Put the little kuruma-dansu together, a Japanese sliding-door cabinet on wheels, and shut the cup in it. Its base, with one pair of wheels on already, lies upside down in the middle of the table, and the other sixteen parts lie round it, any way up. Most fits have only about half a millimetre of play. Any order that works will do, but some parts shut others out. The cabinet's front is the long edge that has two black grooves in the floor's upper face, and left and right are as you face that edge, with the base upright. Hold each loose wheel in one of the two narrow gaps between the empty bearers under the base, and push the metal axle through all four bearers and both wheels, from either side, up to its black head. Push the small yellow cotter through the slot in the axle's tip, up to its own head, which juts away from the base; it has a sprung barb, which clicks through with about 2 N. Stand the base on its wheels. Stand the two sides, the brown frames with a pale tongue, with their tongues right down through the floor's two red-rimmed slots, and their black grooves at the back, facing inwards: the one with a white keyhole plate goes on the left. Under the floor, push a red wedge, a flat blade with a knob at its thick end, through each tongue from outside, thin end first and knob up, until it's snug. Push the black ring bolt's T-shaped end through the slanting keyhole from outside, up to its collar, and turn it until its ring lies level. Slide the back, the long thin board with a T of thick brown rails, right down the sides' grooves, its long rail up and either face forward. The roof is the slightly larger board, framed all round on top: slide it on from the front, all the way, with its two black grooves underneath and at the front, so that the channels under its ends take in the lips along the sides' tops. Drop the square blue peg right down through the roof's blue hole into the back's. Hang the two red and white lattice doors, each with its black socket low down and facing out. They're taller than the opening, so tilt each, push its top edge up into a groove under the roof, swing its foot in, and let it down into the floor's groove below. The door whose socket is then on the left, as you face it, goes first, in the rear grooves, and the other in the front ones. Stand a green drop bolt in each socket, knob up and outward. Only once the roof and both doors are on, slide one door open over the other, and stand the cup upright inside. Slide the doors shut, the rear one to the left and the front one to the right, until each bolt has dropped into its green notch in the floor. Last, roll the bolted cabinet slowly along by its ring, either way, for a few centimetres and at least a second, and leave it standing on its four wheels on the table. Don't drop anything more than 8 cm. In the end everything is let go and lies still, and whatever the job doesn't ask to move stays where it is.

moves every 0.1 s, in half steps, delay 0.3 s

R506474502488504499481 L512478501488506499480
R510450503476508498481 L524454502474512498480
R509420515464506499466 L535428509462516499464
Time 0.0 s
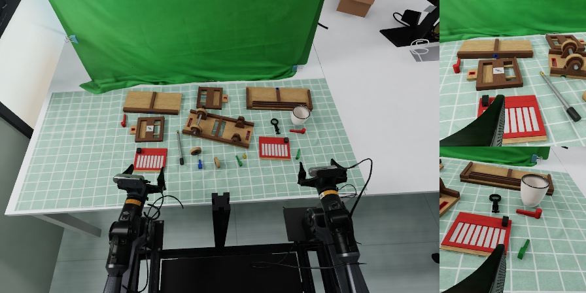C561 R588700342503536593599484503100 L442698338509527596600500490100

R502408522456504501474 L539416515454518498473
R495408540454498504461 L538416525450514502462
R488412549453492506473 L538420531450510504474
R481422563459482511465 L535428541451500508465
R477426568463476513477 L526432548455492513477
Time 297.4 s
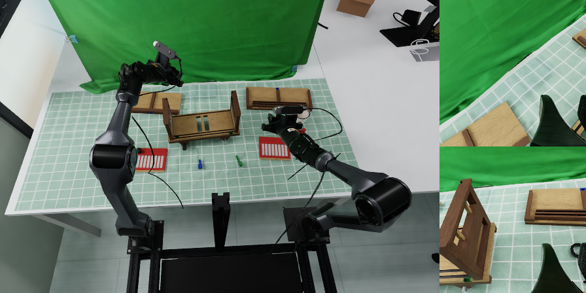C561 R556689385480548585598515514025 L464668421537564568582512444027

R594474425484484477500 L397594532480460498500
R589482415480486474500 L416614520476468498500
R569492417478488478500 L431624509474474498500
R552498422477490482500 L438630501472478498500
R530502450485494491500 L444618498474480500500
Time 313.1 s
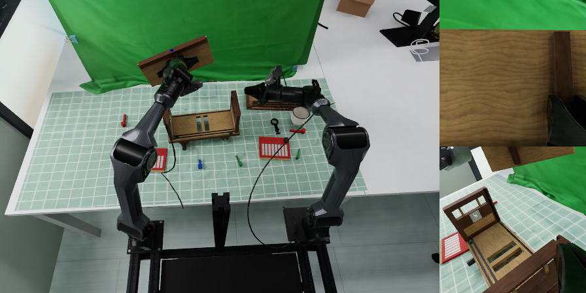C561 R528681408411529536543523587000 L470665424485553584405516473014

L543516443505512518490
L517500467507504511490
L501478486508500505490
L496476494506500504490
L496478496506500504490
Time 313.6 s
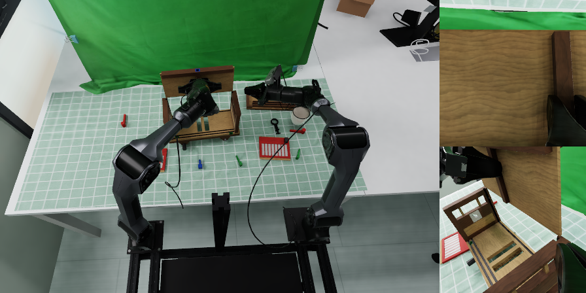C561 R528681408411529536543523587000 L485673411488553584401500486014

L496478496506500504490
L494478496
L494480496
L494482496
L494484498
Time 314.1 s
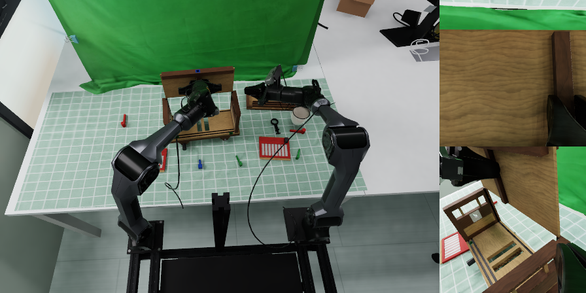C561 R528681408411529536543523587000 L485673411488552585401498487014

L496490500
L498494502
L500494502
L500496500
L500496502
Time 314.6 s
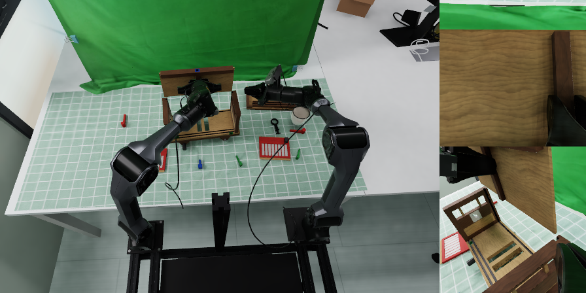C561 R528681408411529536543523587000 L484671410487550585401497487014

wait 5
L500504498
L502508496
L502508496
L502508496
L502506496
L502506496
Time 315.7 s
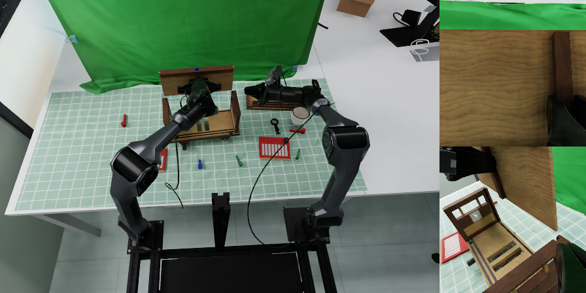C561 R528681408411529536543523587000 L484670410487550586401497487014

L502504498
hold
hold
hold
L502504500
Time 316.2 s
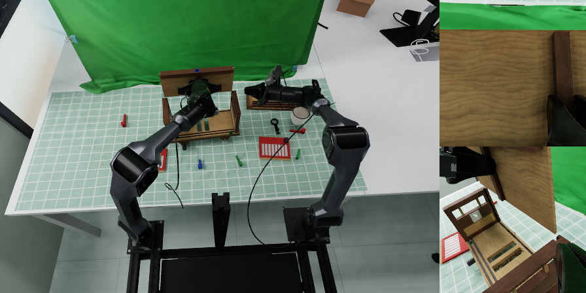C561 R528681408411529536543523587000 L484671410487550585401497487014

L502508500
L502510500
L504512500502502498490
L506510500
L506510502
L508506503
L508502503
L510502503
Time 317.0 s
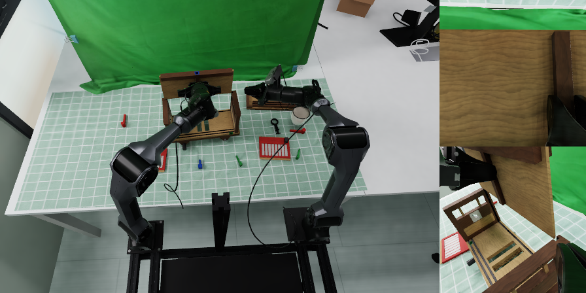C561 R528681408411529536543523587000 L484674409487550585401497486014

L512502503
L508506503
L504508504500502496490
L502512504
L500514504500502494490
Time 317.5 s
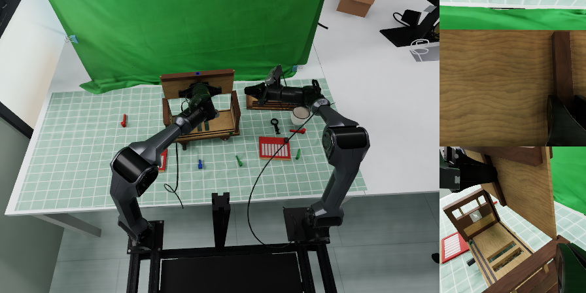C561 R528681408411529536543523587000 L485674409487550586401498487014

L498516502
L498520502
L498520502
L498514502
L500510502
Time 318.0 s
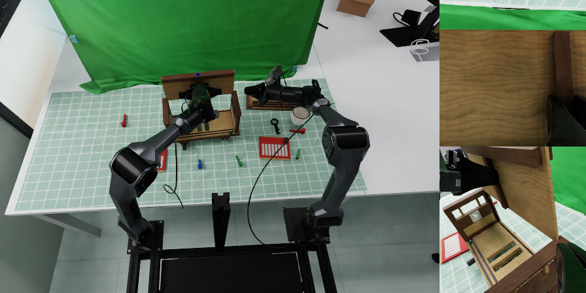C561 R528681408411529536543523587000 L485676409489549586401501487014

L500508502
L500506502
L500506502
L498506502
L500506502
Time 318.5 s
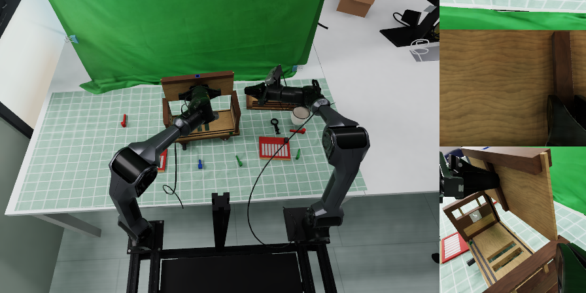C561 R528681408411529536543523587000 L485677409489549586401501487014

L502504502
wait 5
L502520500
L502538502
L500554502
L498558502
L498556502
L500554502500500502490
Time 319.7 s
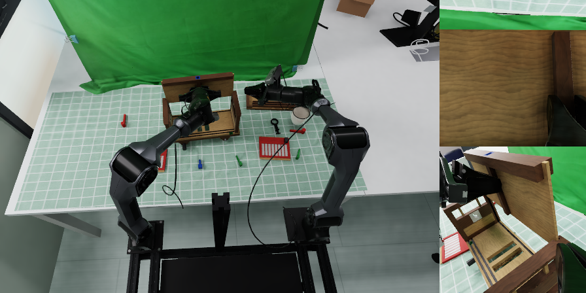C561 R528681408411529536543523587000 L485682409490550586401502488014

L498552504
L498552504
L498548502
L498542502
L498534502500498500490
